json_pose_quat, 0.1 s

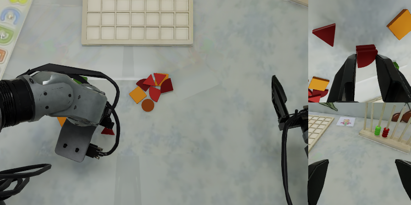R 275 -232 110, 93 19 -32, 20 -98 -1, 82. L 224 129 22, 8 14 -99, 32 93 16, 22. Camera 151 5 686, 13 1 -99, 3 -100 0
{"right": {"position": [0.275, -0.232, 0.110], "rotation": [0.061, -0.807, -0.077, -0.582], "gripper": 0.082}, "left": {"position": [0.224, 0.129, 0.022], "rotation": [0.030, 0.166, 0.983, 0.074], "gripper": 0.022}}

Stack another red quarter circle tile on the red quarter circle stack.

{"right": {"rotation": [0.061, -0.807, -0.076, -0.582]}, "left": {"position": [0.222, 0.129, 0.022], "rotation": [0.030, 0.167, 0.983, 0.075], "gripper": 0.012}}
